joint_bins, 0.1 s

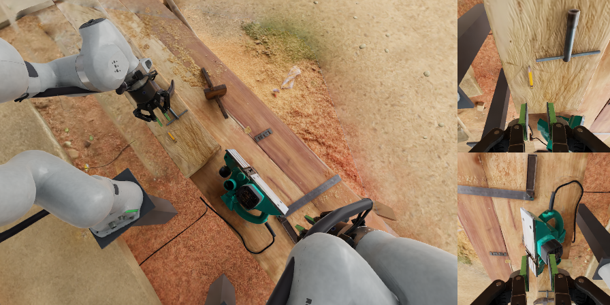R joints 3 -24 10 -143 23 121 92, 401 -149 297, 0 26 -97, -100 0 0, 28. L joints 21 -18 11 -159 -22 127 -41, 302 409 155, 0 -40 -92, 100 -3 1, 28. Camera 262 -10 878, 19 22 -96, 76 -64 0

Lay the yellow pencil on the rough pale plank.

128 128 128 128 128 128 128 82 129 127 128 129 128 126 128 83
